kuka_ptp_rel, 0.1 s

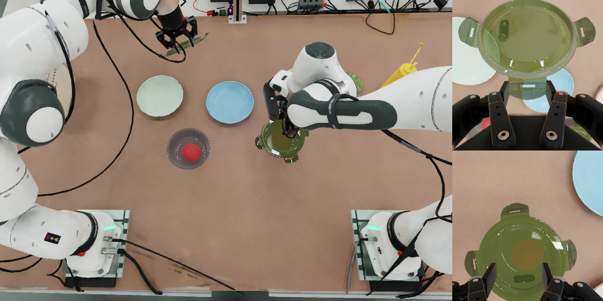R joints 40 6 3 -132 11 136 -63, 357 -158 150, -13 9 -99, 98 13 -12, 62. L joints -15 29 -12 -84 -4 114 -47, 620 189 251, -5 -16 -99, 38 -92 13, 53. Camera -31 20 1041, 32 3 -95, 0 -100 -3

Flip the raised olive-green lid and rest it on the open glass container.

R: PTP_REL {A1 -0.55, A2 0.34, A3 0.00, A4 0.84, A5 1.71, A6 -1.10, A7 -0.51}
R: GRIP(78.0)
L: PTP_REL {A1 0.10, A2 -1.01, A3 -0.15, A4 -0.94, A5 -1.11, A6 0.11, A7 -1.54}
L: GRIP(13.0)
